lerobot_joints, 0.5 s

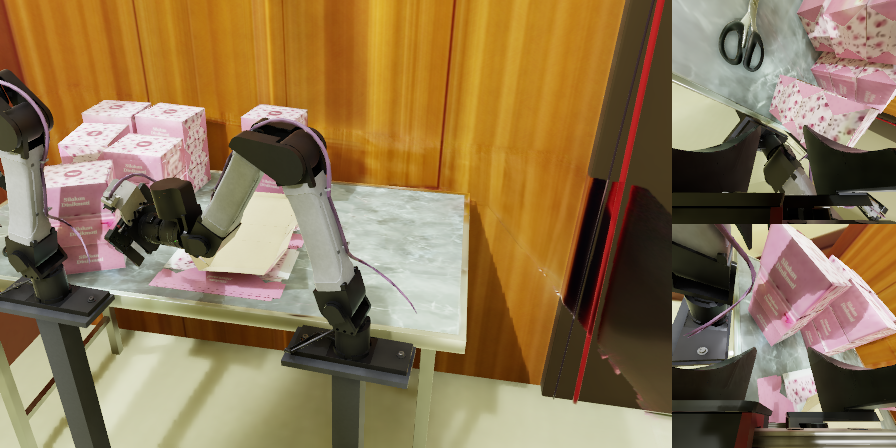R joints 83 107 47 52 9 -28, 106 183 129, 28 95 -15, 86 -17 49, 81. L joints 89 79 60 -83 37 38, 88 455 151, 59 -18 -79, 62 -52 59, 65. Camera -822 -501 760, 84 23 -50, 26 -97 0
{"right_j1.pos": 82.5, "right_j2.pos": 107.1, "right_j3.pos": 46.7, "right_j4.pos": 51.6, "right_j5.pos": 8.7, "right_j6.pos": -28.0, "right_grip.pos": 93, "left_j1.pos": 88.7, "left_j2.pos": 79.0, "left_j3.pos": 60.3, "left_j4.pos": -83.2, "left_j5.pos": 36.7, "left_j6.pos": 37.8, "left_grip.pos": 75}

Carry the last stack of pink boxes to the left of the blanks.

{"right_j1.pos": 83.2, "right_j2.pos": 105.9, "right_j3.pos": 45.9, "right_j4.pos": 49.6, "right_j5.pos": 8.6, "right_j6.pos": -28.2, "right_grip.pos": 99, "left_j1.pos": 89.3, "left_j2.pos": 80.8, "left_j3.pos": 62.2, "left_j4.pos": -85.8, "left_j5.pos": 36.1, "left_j6.pos": 38.3, "left_grip.pos": 99}
